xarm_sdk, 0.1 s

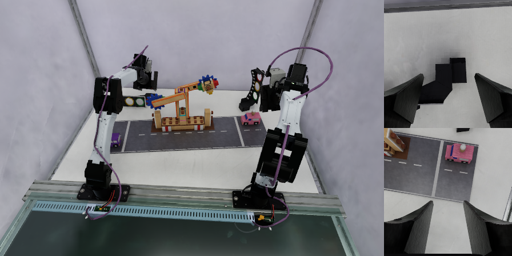R 291 -339 240, 76 22 -62, 27 -96 -1, 48. L 620 240 95, 74 -4 -67, -5 -100 0, 80. Camera -459 -83 819, 72 5 -69, 6 -100 -1
right.set_servo_cartesian([291.1, -339.2, 239.9, -179.3, -52.0, 15.3])
right.set_gripper_position(463)
left.set_servo_cartesian([619.6, 240.2, 95.3, -180.0, -48.0, -2.8])
left.set_gripper_position(781)

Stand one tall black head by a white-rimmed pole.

right.set_servo_cartesian([291.3, -340.2, 239.0, -179.6, -51.7, 15.2])
right.set_gripper_position(460)
left.set_servo_cartesian([628.7, 237.6, 75.2, -180.1, -48.6, -2.3])
left.set_gripper_position(782)
